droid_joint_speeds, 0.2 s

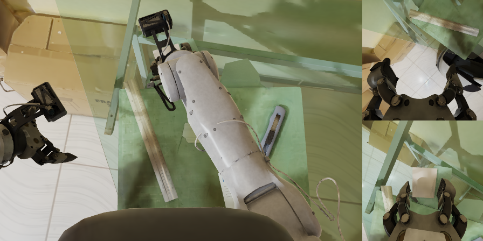R joints -42 -102 61 -42 -81 8 52, 570 23 23, 46 18 -87, 37 -93 1, 72. L joints 89 -45 -85 -111 43 -37 -58, 368 251 121, 33 -46 -82, -81 -58 0, 120. Camera 184 -10 1047, 22 0 -97, 2 -100 0

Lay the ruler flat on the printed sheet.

[-0.06, 0.05, -0.02, -0.36, -0.02, 0.04, 0.28, 0.39, -0.08, 0.09, -0.24, 0.32, -0.18, -0.06, 0.06, 0.00]
